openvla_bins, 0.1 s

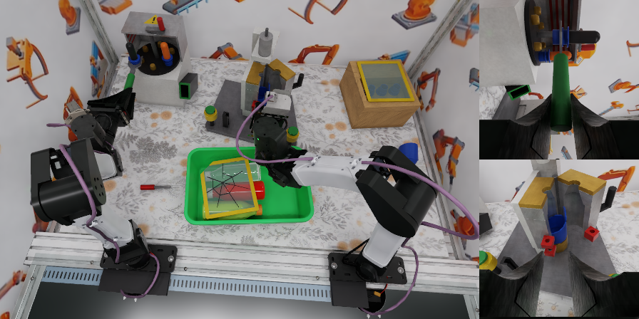R 73 -142 830, 7 -84 54, 99 13 8, 29. L -318 -188 835, 5 -90 44, 1 -44 -90, 20. Camera 850, 1 -47 -88

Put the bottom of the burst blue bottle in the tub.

129 124 136 128 129 128 81 128 128 128 128 128 128 10
